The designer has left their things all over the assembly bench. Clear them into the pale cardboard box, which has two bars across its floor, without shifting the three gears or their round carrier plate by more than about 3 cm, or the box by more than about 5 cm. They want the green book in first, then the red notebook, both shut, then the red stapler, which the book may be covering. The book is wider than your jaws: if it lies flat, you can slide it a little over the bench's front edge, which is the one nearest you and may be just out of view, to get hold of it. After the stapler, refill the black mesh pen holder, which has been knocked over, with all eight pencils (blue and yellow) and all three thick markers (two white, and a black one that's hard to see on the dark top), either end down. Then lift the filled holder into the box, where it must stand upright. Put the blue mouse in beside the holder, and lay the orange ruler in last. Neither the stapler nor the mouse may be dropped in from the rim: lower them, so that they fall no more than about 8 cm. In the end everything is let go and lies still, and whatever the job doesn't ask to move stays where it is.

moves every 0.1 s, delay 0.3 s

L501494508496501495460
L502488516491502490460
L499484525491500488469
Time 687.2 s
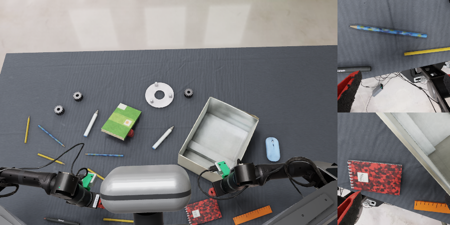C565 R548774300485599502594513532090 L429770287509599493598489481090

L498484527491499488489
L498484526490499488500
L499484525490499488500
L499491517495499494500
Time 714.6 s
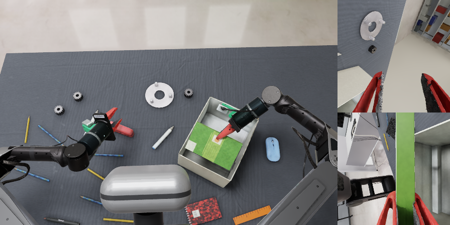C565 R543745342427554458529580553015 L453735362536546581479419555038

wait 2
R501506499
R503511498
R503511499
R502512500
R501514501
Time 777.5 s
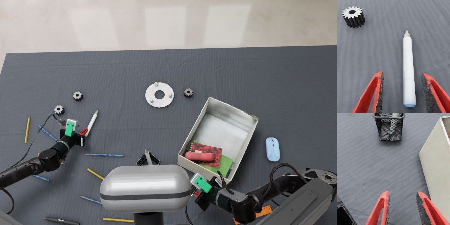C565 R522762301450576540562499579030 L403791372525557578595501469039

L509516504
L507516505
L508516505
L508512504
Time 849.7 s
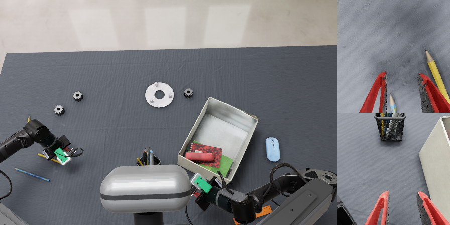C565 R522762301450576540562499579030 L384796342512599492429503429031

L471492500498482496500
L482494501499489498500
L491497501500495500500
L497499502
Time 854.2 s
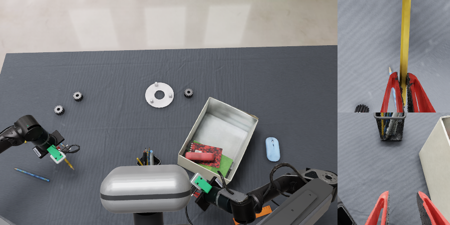C565 R522762301450576540562499579030 L388773340502600502426503433006

L577460504530529497494
L581453492530530494494
L581449480529530491494
L575449470526527490494
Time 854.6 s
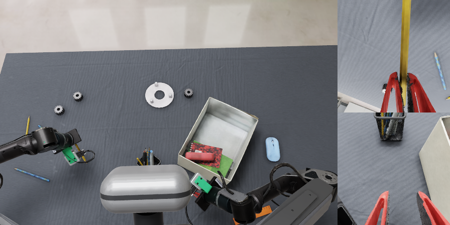C565 R522762301450576540562499579030 L409763347505593536409519462006

L563455465521523490494
L548464468516519492494
L529477477509512495494
L513490489504505498494
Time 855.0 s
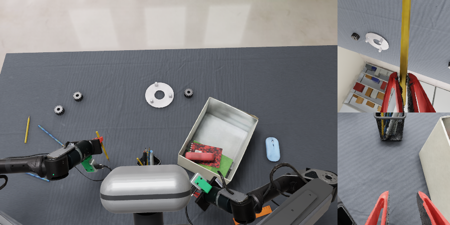C565 R522762301450576540562499579030 L439744340532571562407535508006

L504497497
hold
hold
hold
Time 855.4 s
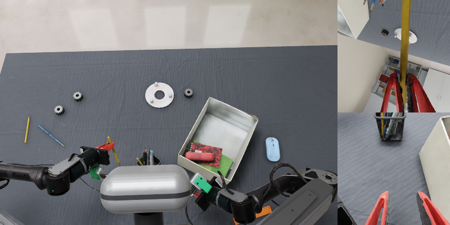C565 R522762301450576540562499579030 L449736334545561565411538526006

L504501500501502500494
L513506501504506501494
L525513502508511502494
L536520499510515503494
L543525495512517502494
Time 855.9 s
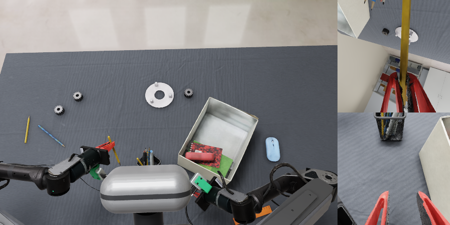C565 R522762301450576540562499579030 L450735334546560566411536528006

L548526490513517501494
L547526486512515500494
L543523483511513499494
L535518484509510499494
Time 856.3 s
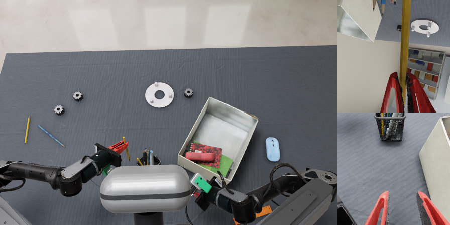C565 R522762301450576540562499579030 L463740335556549567418523551006

L522513488504505499494
L511508493
L504503498
L500502501
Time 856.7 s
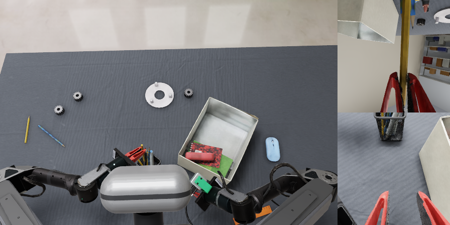C565 R522762301450576540562499579030 L477746331566539565427513567006

L500502501
L500502501
L500501501
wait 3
L500507500
L500512499
L500517497
L499517496
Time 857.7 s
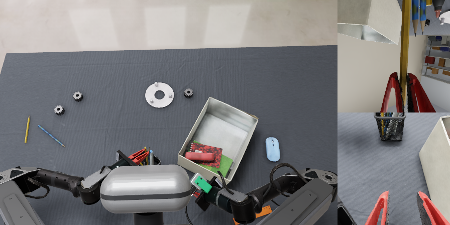C565 R522762301450576540562499579030 L479748330566538564427513567006

L499518496
L499518497
L499518497
L498518497
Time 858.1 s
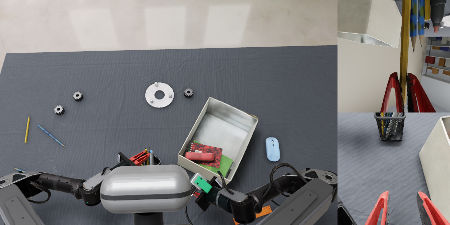C565 R522762301450576540562499579030 L479753330567538564427513568006

L498512497
L498512497
L498513498
L497517498
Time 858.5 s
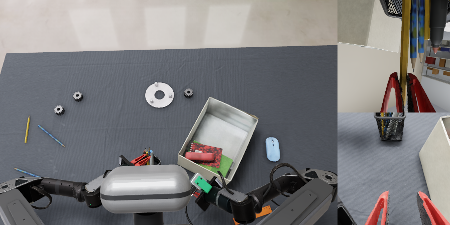C565 R522762301450576540562499579030 L479759329567538564428513568006

L497518497
L497518497
L497519497
L497518497
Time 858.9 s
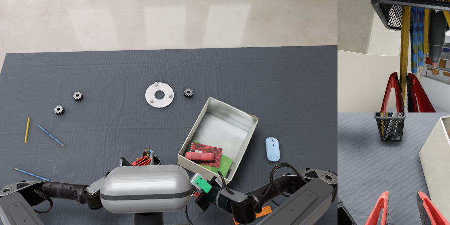C565 R522762301450576540562499579030 L480763328567538564428513568006

L497518497
L497512498
L497509499
L498506499
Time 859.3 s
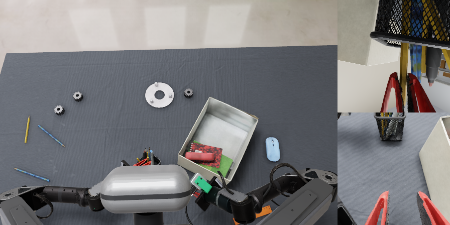C565 R522762301450576540562499579030 L480769327567538564428513568006

L497504500500500500516
L498502500500500500516
L497501500500500500512
L497501500
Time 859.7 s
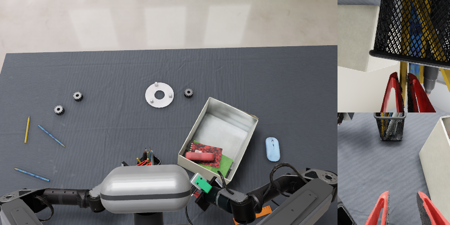C565 R522762301450576540562499579030 L479772327567538564428513568008

L486482491500500501511
L476463481500500501511
L481469485500500500506
L489488497
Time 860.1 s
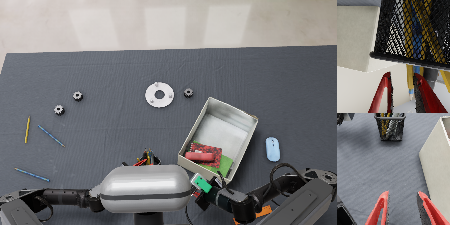C565 R522762301450576540562499579030 L479772326567538564428513568023

L496499501
hold
hold
L496503502498499500500
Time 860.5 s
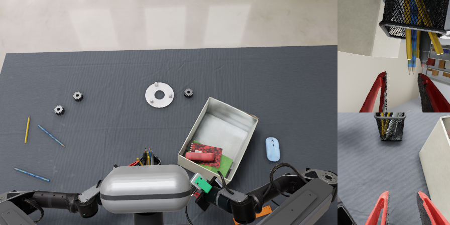C565 R522762301450576540562499579030 L473764322567539564428513568031

L485512508493494501500
L467526517487488503500
L447538525481481506500
L427544530477473507500
L409543530475466506500
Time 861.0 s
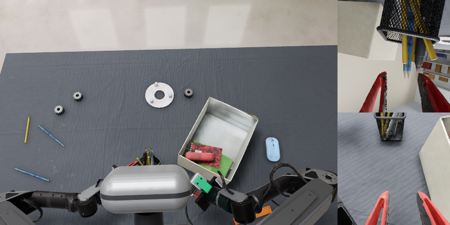C565 R522762301450576540562499579030 L471767323564543563425519563031

L394540526475460505500
L382533520476455505500
L376524511478451504500
L377513502481449503500
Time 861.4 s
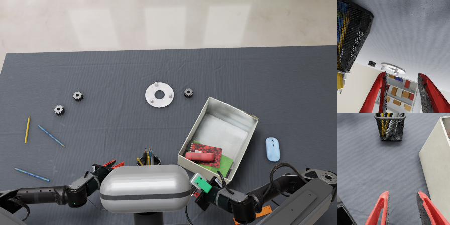C565 R522762301450576540562499579030 L443784331537568563407531521031

L382504492485449502500
L393497485489451502500
L408493479491456502500
L426490479494463501500
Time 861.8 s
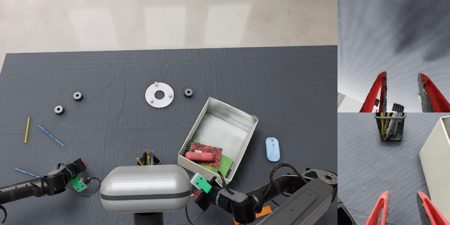C565 R522762301450576540562499579030 L399794331497588548418526449031

L446490482496472501500
L466492489498482501500
L485496496500492500500
L496498500
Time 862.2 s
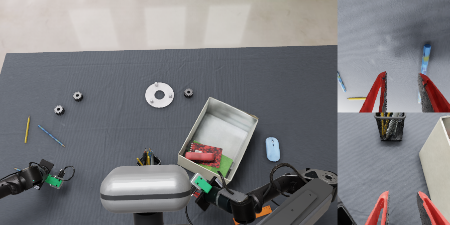C565 R522762301450576540562499579030 L367793322475593528460517410031

hold
hold
hold
L497505501
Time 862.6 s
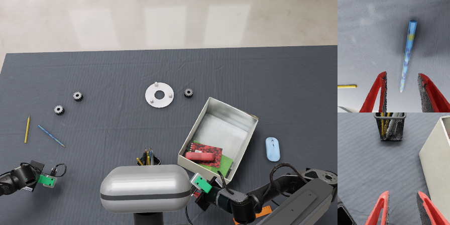C565 R522762301450576540562499579030 L361791319472593524470515406031

L495511502500501500500
L494515502
L495517500499502500500
L498516501
L499516501
L501517501
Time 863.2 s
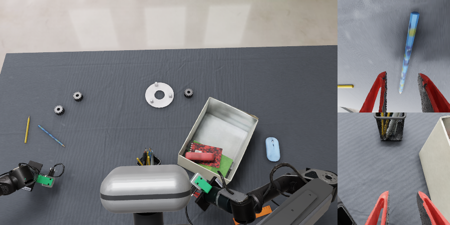C565 R522762301450576540562499579030 L358794320472593525470516406031

L501516501
L502513500
L502510501
L503506501500501500469
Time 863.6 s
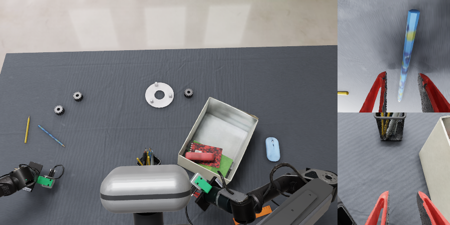C565 R522762301450576540562499579030 L357799320472593525470516406031

L504505500500501500469
L505504500500501499483
L505503500500501499495
L505503500500501499495
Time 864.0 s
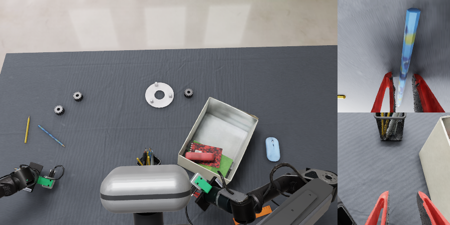C565 R522762301450576540562499579030 L356801321471592525469516406012

L505503500499501499495
L505479500
L505454500
L521445505505497495495
L530448506509492492495
L544455505509492490495
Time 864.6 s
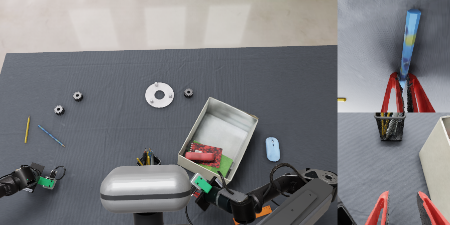C565 R522762301450576540562499579030 L359799320474594523468514406006

L548457505508493490495
L549457506508493489495
L550457507509494489495
L551457508509494489495
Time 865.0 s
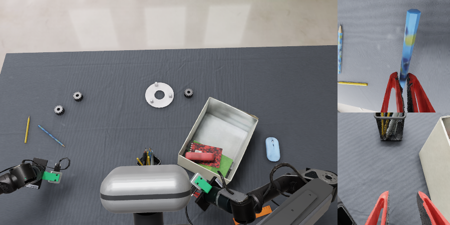C565 R522762301450576540562499579030 L373782321482594529481525405006

L552458507509495489495
L553458508509495489495
L554458507509495489495
L554457507509495489495
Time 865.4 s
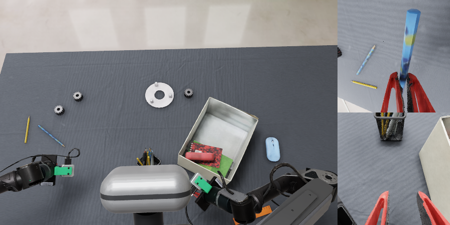C565 R522762301450576540562499579030 L392767322493593537498537407006

L555457506509496490495
L555457507509496490495
L556457507510497490495
L555456506510497490495
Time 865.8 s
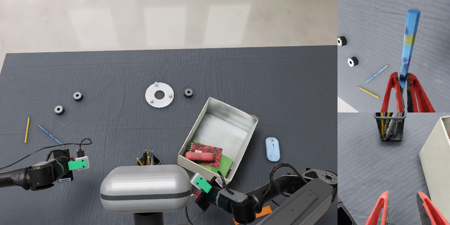C565 R522762301450576540562499579030 L412753324503589546517545412006

L556457504510496490495
L536471504507500496495
L517486502504504501495
L501496501
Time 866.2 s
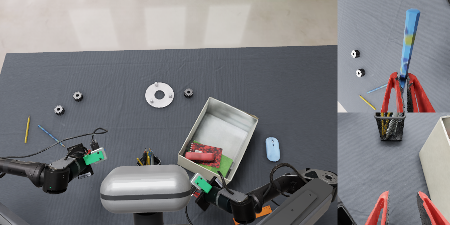C565 R522762301450576540562499579030 L432738326512582556535549420006

L498498501
L497498501
L497498501
L498498501
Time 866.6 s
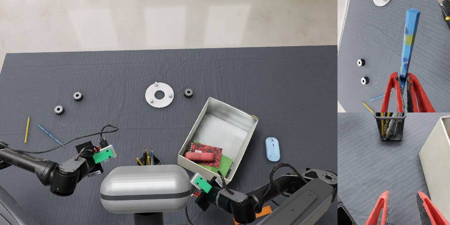C565 R522762301450576540562499579030 L440733327514580559534552422006

L498499501
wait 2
L502501501501499498495
L510503503501498493495
L522506505500496486495
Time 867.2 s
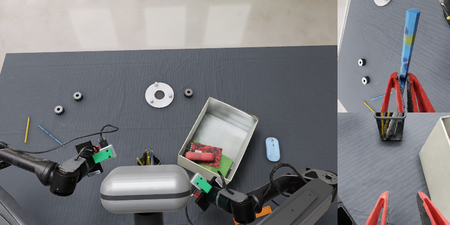C565 R522762301450576540562499579030 L439733327514579559534552422006

L533511505499495480495
L541513505498495476495
L547515503496495472495
L549514500495495470495
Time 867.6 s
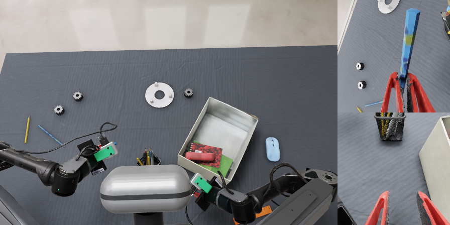C565 R522762301450576540562499579030 L444733330521575563545549426006

L548513496493495470495
L546511493492496470495
L541508492492497473495
L534507491492498477495
